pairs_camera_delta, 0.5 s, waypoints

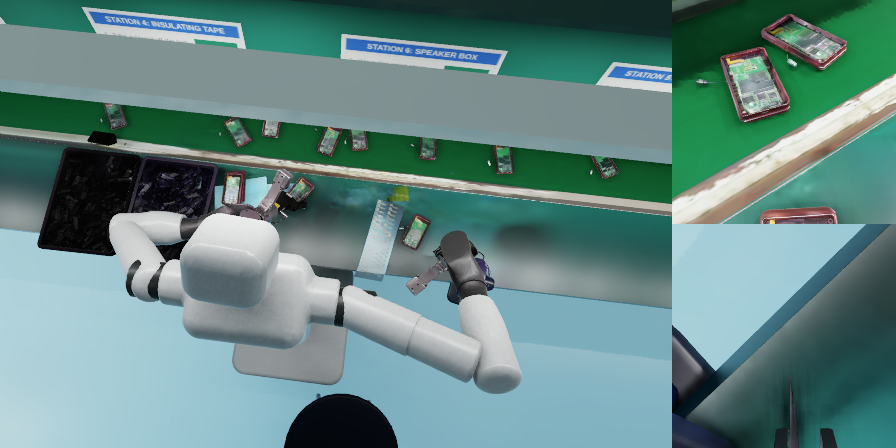R 333 118 1308, 9 16 98, -61 -77 19, 19. L -132 -99 1361, 46 -42 78, 79 59 -15, 69. Camera 1336, -1 -23 -97

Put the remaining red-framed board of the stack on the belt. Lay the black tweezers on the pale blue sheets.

R: position x=+10 y=+1 z=+8 rotation rx=+0.0 ry=-0.2 rz=-0.1 grip=-1 | L: position x=+0 y=+4 z=+13 rotation rx=-0.1 ry=-0.1 rz=-0.1 grip=+1
